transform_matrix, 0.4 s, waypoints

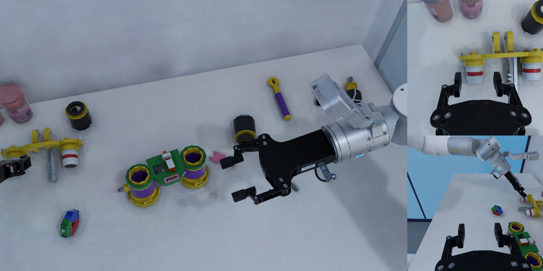R 457 -107 219, -7 98 -18, 100 8 0, 46. L 650 271 66, 68 -4 -74, -7 -100 -1, 47. Camera 205 -3 744, 53 -12 -84, -21 -98 0
right matrix: -0.014 0.997 -0.075 0.457 0.175 0.076 0.982 -0.107 0.985 0.001 -0.175 0.219; gripper: 0.046
left matrix: 0.734 -0.067 0.676 0.650 -0.054 -0.998 -0.040 0.271 0.677 -0.007 -0.736 0.066; gripper: 0.047

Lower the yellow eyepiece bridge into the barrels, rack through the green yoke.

right matrix: -0.016 0.997 -0.073 0.457 0.175 0.075 0.982 -0.108 0.984 0.003 -0.176 0.218
left matrix: 0.733 -0.023 0.680 0.668 -0.016 -1.000 -0.016 0.274 0.681 0.001 -0.733 0.022; gripper: 0.048
